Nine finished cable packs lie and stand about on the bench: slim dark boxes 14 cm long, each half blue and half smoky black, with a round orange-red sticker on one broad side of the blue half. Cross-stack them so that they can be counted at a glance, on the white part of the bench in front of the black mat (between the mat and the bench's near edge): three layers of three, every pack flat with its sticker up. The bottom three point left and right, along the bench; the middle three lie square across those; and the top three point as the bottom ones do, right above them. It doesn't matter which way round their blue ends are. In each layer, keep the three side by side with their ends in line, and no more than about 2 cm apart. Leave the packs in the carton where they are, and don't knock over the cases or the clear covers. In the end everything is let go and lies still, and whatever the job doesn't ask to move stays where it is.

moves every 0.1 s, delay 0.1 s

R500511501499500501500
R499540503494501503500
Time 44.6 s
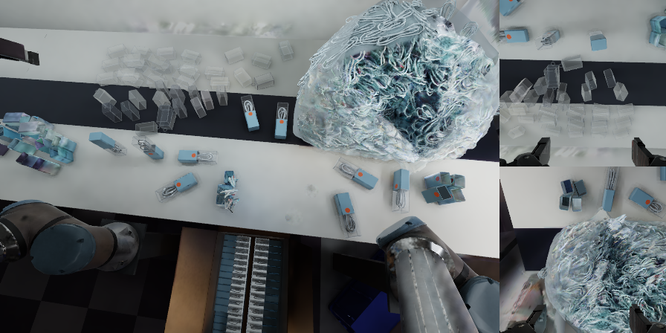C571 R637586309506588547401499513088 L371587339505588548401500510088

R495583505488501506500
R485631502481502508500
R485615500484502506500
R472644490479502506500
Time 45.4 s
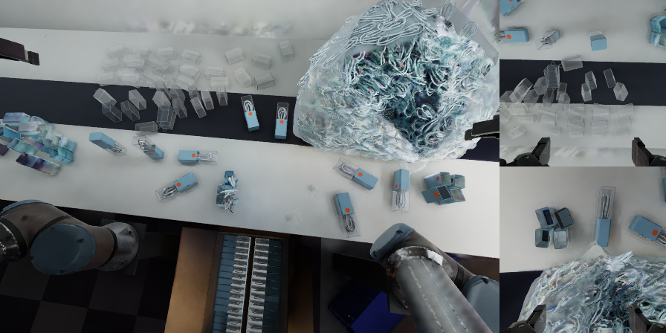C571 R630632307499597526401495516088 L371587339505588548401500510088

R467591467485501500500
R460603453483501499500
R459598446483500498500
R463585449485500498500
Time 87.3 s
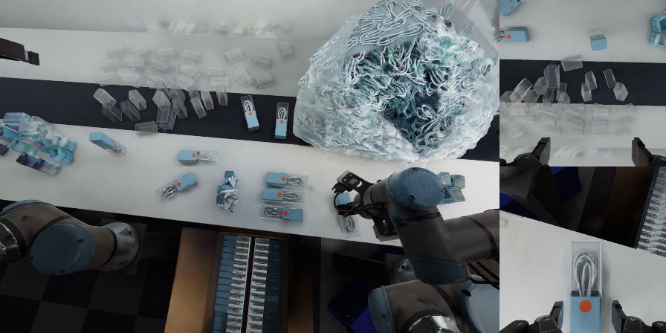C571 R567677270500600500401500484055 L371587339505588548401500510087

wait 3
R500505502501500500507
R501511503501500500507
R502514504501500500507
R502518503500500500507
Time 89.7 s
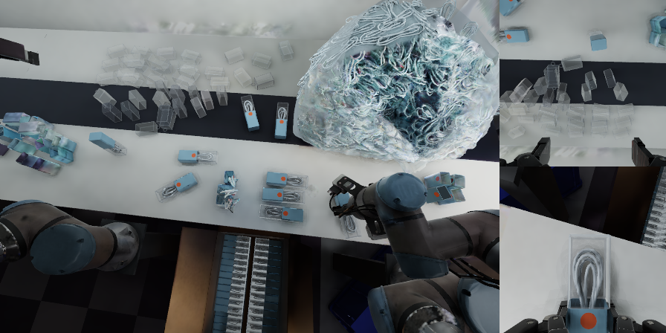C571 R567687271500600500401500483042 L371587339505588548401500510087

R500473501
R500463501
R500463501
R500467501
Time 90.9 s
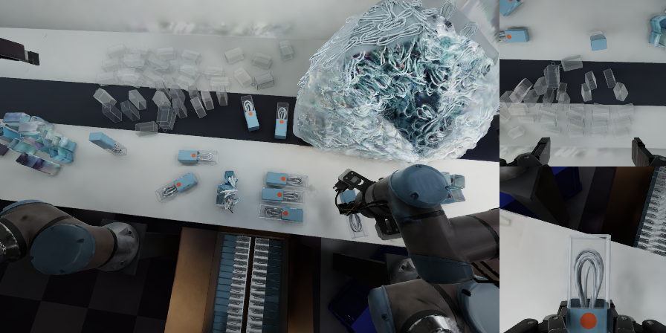C571 R567675271500600500401500483042 L371587339505588548401500510087

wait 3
R498499502
R490495508500503500490
R477489516500505500490
R460484524500508500490
R443480531500511500490
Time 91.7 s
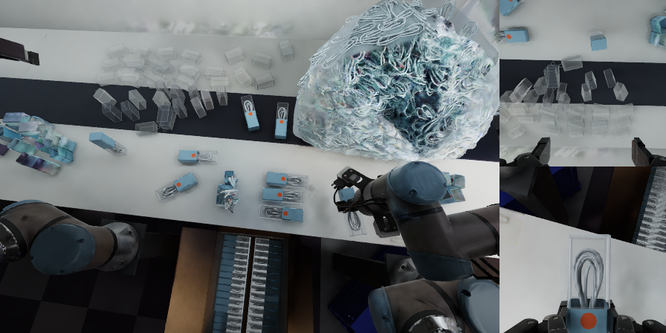C571 R565673273500600500401500485042 L371587339505588548401500510087

R426480535500513500490
R411482535500514500490
R401487531500515500490
R396492524500515500490
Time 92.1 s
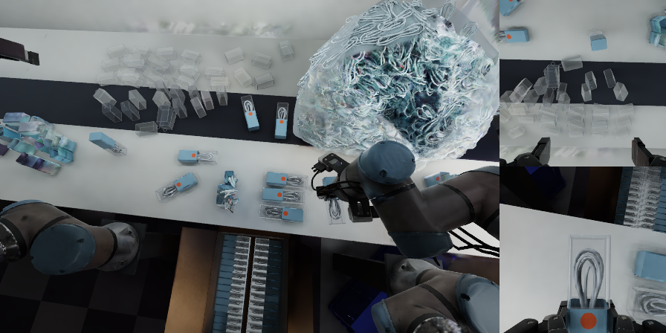C571 R549668281500600500400500495042 L371587339505588548401500510087

R398497516500514500490
R409501509500512500490
R429503503500509500490
R453504500500506500490
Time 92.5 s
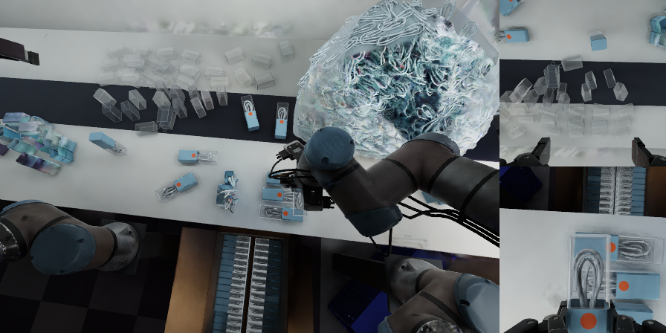C571 R526667286500600500400500507042 L371587339505588548401500510087

R472503499500503500490
R486502499
R493501499
R497501499
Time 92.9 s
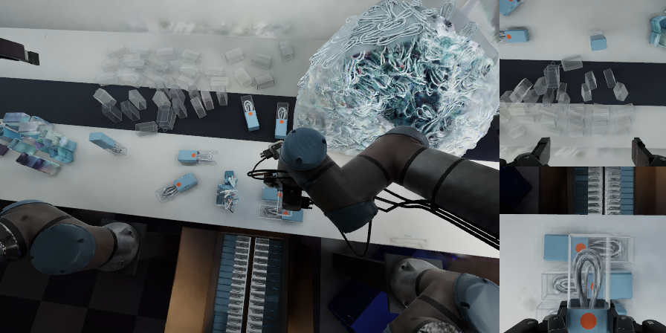C571 R517667286500600500401500511042 L371587339505588548401500510087

R498501499
hold
hold
hold
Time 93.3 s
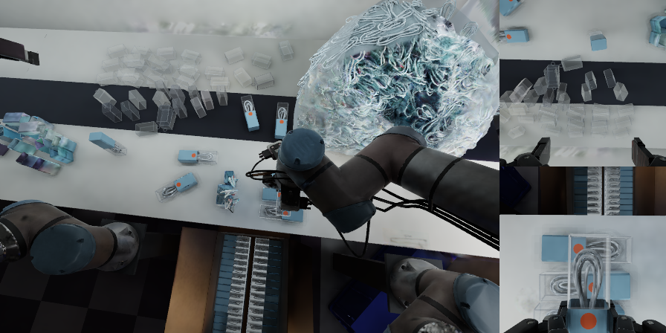C571 R516668286500600500401500511042 L371587339505588548401500510087

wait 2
R501506500
R501512500
R501516500
R501520500
R501522500
R501524500
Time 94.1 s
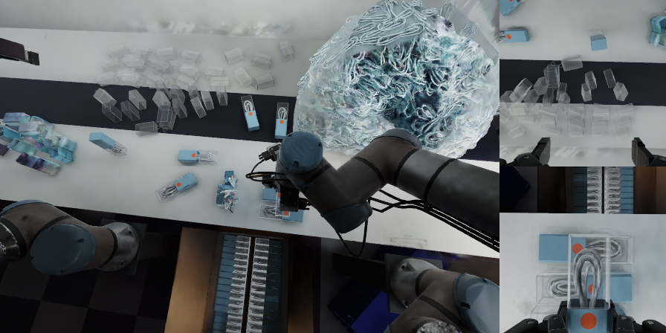C571 R516671286500600500401500511042 L371587339505588548401500510087

R501525500
R501520500
R501517499
R501514499
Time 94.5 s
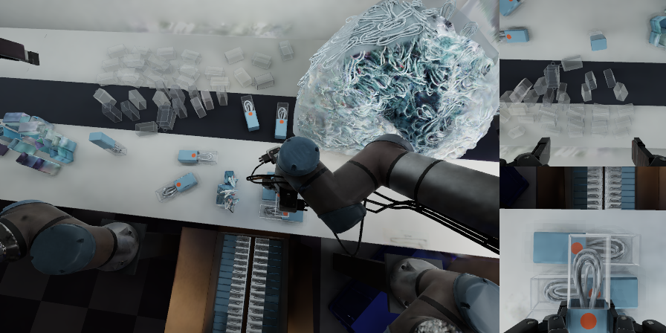C571 R516676286500600500401500511042 L371587339505588548401500510087

R501510499
R501507499
R501504500500500500514
R501502500500500500513
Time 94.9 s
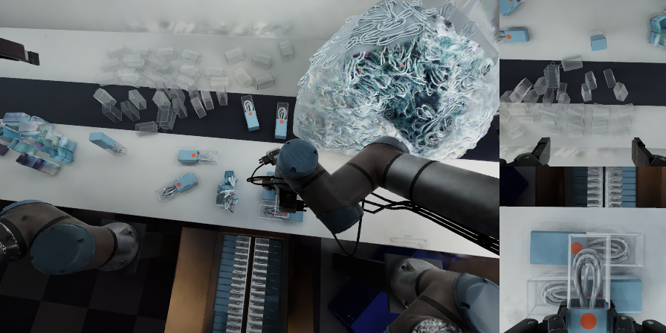C571 R516679286500600500401500511042 L371587339505588548401500510087

R501500500500500500513
R501499500500500500513
R501491500500500500512
R501484500
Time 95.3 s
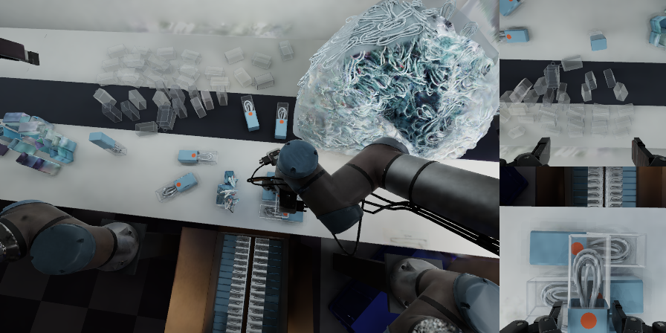C571 R516679286500600500401500511055 L371587339505588548401500510087

R500466500
R499451501
R497443511
R496440520
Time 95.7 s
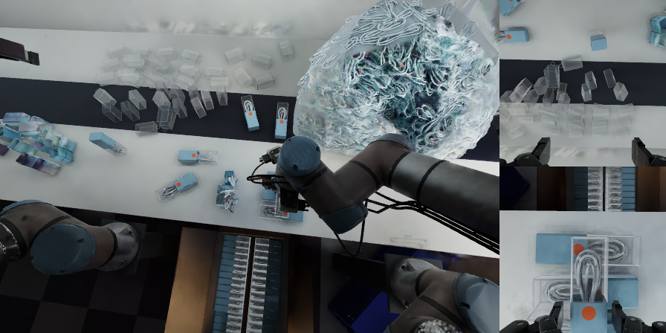C571 R516673286500600500401500511055 L371587339505588548401500510087

R493440538500500500507
R491441554500500500507
R491446561500500500507
R492451563500500500507
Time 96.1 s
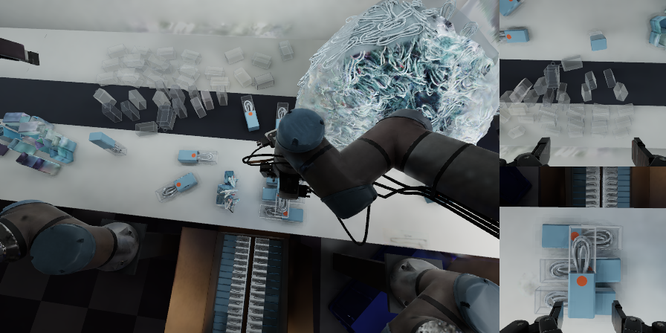C571 R515659294500600500401500511057 L371587339505588548401500510087

R495460553
R497468543
R498478529
R499486518
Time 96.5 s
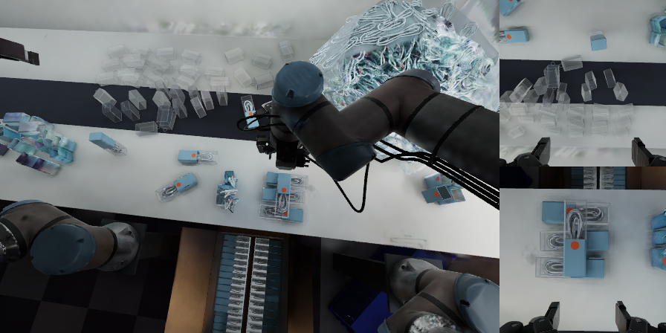C571 R513650307500600500401500511063 L371587339505588548401500510087

R500492510
R500495505
R500497503
R500498501
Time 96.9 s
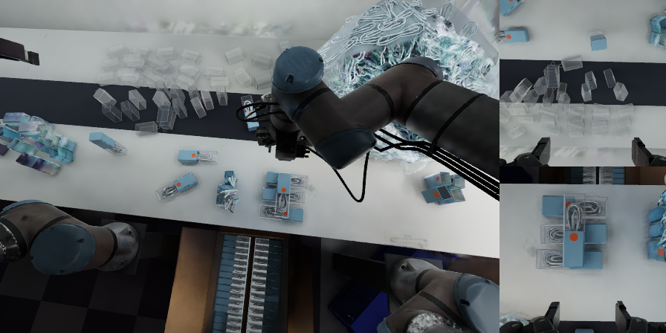C571 R513647310500600500401500511063 L371587339505588548401500510087

hold
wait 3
R499507513
R499526545
R501553587
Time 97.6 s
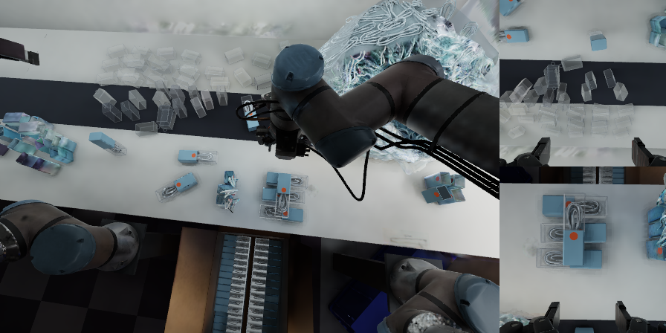C571 R513648312500600500401500511063 L371587339505588548401500510087

R507580621
R508571604
R515580606500499500500
R516570586
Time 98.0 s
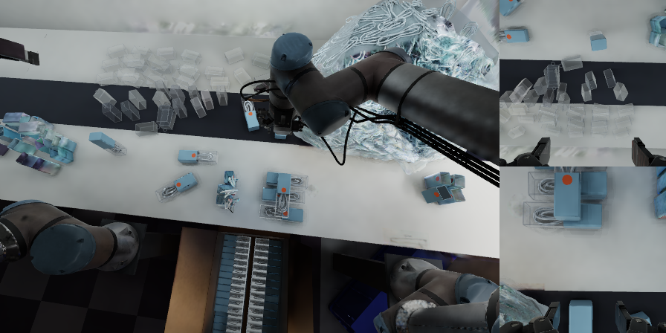C571 R514662334500600500401500511063 L371587339505588548401500510087

R513552562
R509535540
R506519522
R503510511
